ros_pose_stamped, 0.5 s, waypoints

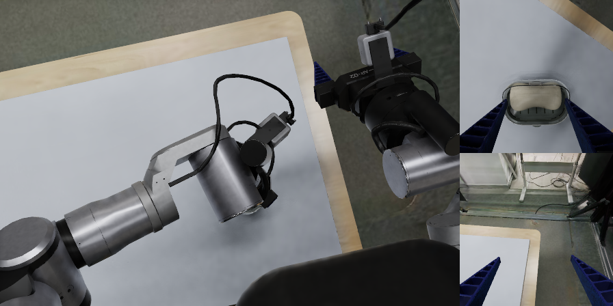R 439 -222 227, 81 11 -58, 12 -99 -2, 103. L 309 -26 96, 14 -22 -97, -85 -53 0, 84. Camera 163 38 1125, 18 -4 -98, -22 -98 0
right_pose: {position: {x: 0.4395, y: -0.2222, z: 0.2268}, orientation: {x: -0.888, y: -0.051, z: -0.456, w: 0.035}}
right_gripper: {position: 0.1034}
left_pose: {position: {x: 0.3090, y: -0.0261, z: 0.0959}, orientation: {x: 0.867, y: -0.480, z: 0.114, w: 0.064}}
left_gripper: {position: 0.0844}

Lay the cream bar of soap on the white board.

left_pose: {position: {x: 0.3019, y: -0.0139, z: 0.0863}, orientation: {x: 0.867, y: -0.481, z: 0.113, w: 0.064}}
left_gripper: {position: 0.1034}
